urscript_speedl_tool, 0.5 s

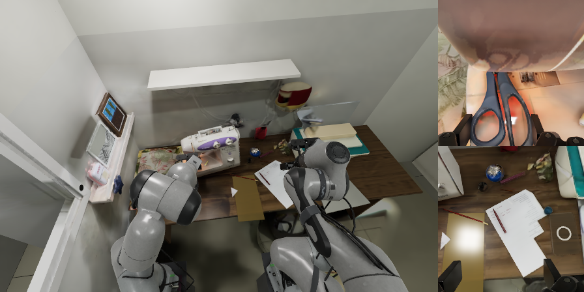R 317 774 500, -3 90 44, 100 -1 8, 88. L -210 1060 695, -10 78 62, 99 0 16, 66. Camera 1159, -2 77 63, 100 3 0

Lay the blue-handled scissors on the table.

speedl(in_tool([0.000, 0.000, 0.000, 0.00, 0.00, 0.00]), a=5) # right
rq_move(0) # right
speedl(in_tool([-0.089, -0.026, -0.089, 0.11, 0.03, -0.15]), a=5) # left
rq_move(124) # left
